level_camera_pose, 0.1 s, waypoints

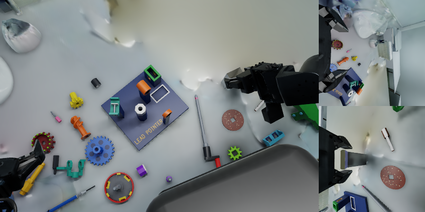R 258 820 314, -22 87 44, -89 0 -45, 72. L -339 623 73, -9 58 81, 99 1 10, 107. Camera 907, 0 97 25, 100 0 0
R564705328478587544411500455072 L415656268491558581599501510107

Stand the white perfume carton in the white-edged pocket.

R565705329479587544411500455063
